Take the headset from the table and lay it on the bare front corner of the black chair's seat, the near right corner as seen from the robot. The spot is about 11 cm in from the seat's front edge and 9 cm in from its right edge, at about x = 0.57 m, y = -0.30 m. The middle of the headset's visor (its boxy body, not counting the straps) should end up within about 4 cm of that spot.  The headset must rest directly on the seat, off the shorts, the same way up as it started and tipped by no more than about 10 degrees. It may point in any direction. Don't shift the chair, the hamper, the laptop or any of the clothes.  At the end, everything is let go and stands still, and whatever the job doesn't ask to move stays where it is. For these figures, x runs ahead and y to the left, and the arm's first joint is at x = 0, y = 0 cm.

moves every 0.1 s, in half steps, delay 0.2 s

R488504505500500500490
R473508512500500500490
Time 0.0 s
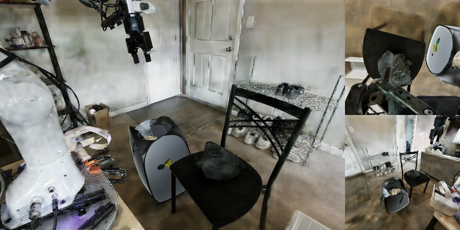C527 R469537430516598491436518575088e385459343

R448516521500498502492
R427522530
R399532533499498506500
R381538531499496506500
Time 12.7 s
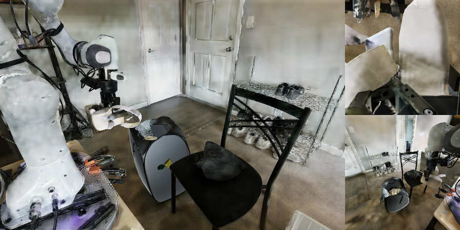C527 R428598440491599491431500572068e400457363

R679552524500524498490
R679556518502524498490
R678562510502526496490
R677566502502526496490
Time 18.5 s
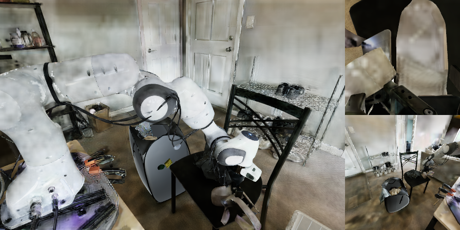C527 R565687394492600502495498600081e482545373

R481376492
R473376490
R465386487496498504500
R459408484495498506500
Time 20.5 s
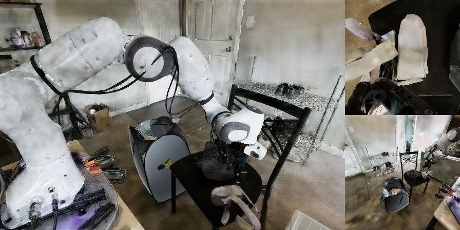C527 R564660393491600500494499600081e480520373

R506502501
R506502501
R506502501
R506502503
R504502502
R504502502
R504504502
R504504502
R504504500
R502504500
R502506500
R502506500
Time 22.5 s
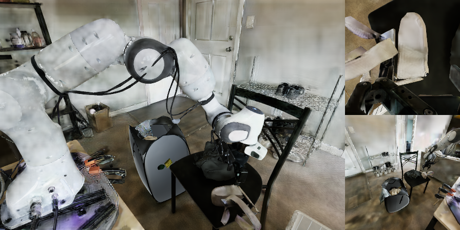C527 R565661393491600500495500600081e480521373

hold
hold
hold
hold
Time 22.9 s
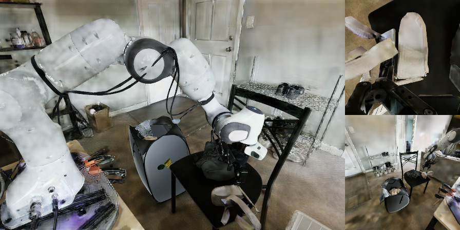C527 R565661393491600500495500600081e480521373

hold
hold
hold
hold
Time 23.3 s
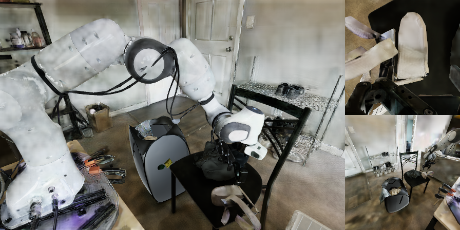C527 R565661393491600500495500600081e480521373

done
